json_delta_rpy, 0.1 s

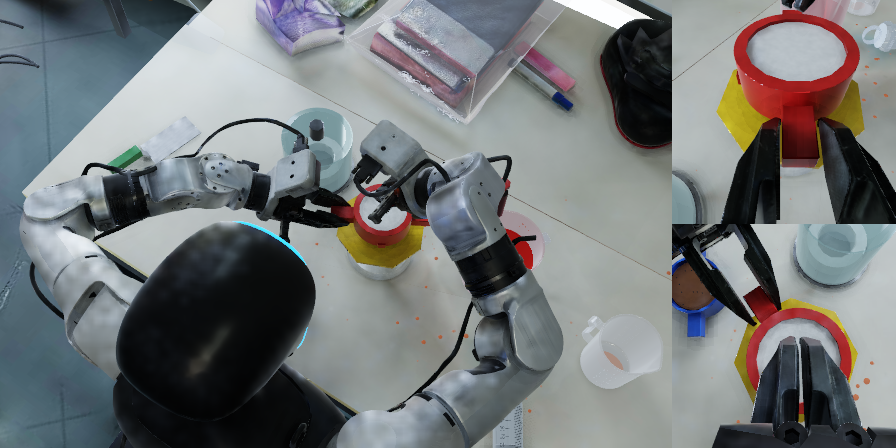R 322 12 160, 9 60 -79, 99 -15 1, 0. L 297 56 109, 41 -81 -42, -89 -45 0, 18. Camera -79 -151 927, 39 22 -89, 50 -87 0

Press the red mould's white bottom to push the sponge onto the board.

{"right": {"position": {"x": -0.3, "y": 0.6, "z": -5.6}}, "left": {"position": {"x": -0.4, "y": -0.2, "z": -4.5}, "grip": 0.00}}
